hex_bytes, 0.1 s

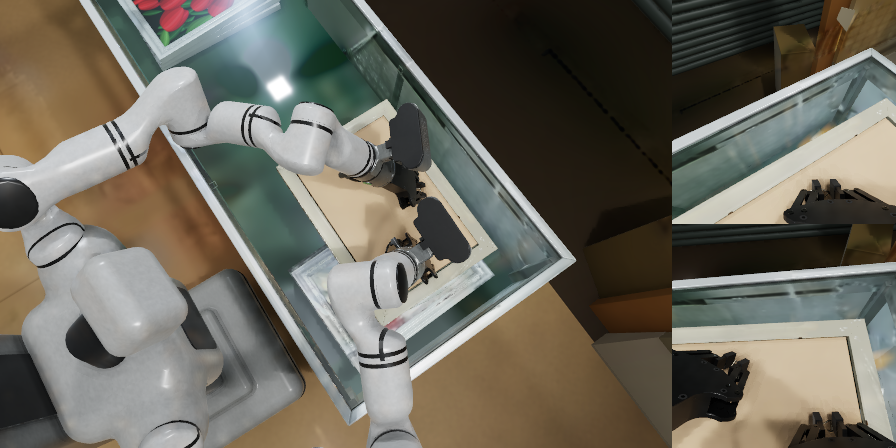R 153 883 148, 33 91 26, 55 4 -84, 15. L 153 885 269, 56 83 3, 7 -2 -100, 15. Camera 919, 0 97 23, 100 0 0

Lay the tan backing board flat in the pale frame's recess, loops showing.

8107F8801800800800FFF80B7EE805800800800FFF
